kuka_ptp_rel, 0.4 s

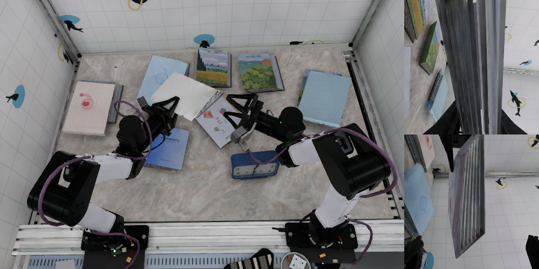R joints 25 98 30 75 -40 -85, 332 -48 200, 46 88 10, -5 -8 100, 91. L joints -22 86 24 60 15 -97, 361 112 189, 80 -60 -2, 9 8 99, 25. Camera -172 -7 943, 49 5 -87, 0 -100 -5

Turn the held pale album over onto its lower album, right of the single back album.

R: PTP_REL {A1 5.00, A2 4.60, A3 8.39, A4 -7.67, A5 7.42, A6 -0.66}
R: GRIP(92.0)
L: GRIP(0.0)
